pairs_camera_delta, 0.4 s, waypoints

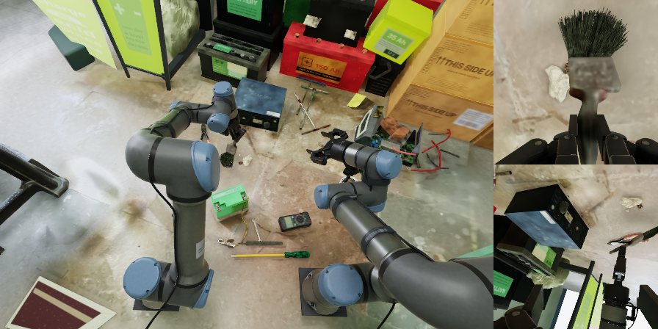R 259 -84 997, -49 -28 83, -65 75 -13, 84. L -52 -126 1258, 13 53 84, -83 -41 38, 19. Camera 1166, 3 -52 -85

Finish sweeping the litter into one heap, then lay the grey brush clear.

R: rotation rx=+0.0 ry=+0.0 rz=+0.0 grip=+1 | L: position x=-179 y=+69 z=+32 rotation rx=-24.4 ry=-23.0 rz=-34.2 grip=-19
